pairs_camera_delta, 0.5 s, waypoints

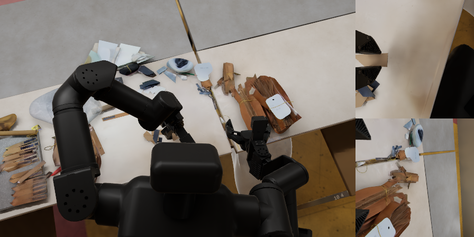R 253 0 1163, -5 -56 83, 100 -3 4, 108. L -21 67 1295, 1 35 94, -83 52 -19, 22. Camera 1295, 2 -34 -94

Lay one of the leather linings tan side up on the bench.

L: position x=+30 y=+6 z=+11 rotation rx=+1.8 ry=+11.0 rz=+35.1 grip=-10
